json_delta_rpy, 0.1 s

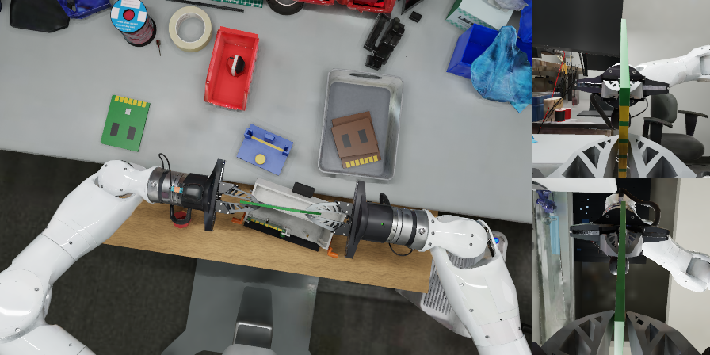R 408 -67 234, 0 100 0, -100 0 0, 4. L 408 40 202, 0 -98 18, -100 0 0, 4. Camera 419 25 1004, 6 1 -100, 15 -99 0

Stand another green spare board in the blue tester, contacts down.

{"right": {"grip": 0.00}, "left": {"grip": 0.36}}
